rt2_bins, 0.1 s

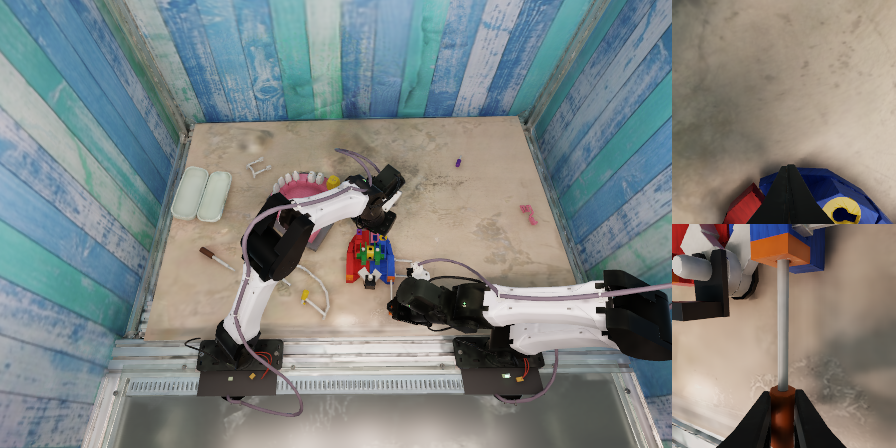R 104 -64 36, 31 47 -83, -6 -86 -51, 12. L 332 -42 34, 21 -22 -95, -56 -82 6, 0. Camera -176 59 924, 50 1 -86, -1 -100 -2

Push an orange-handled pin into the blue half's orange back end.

0 128 128 128 128 128 128 235 128 127 128 127 127 128 255
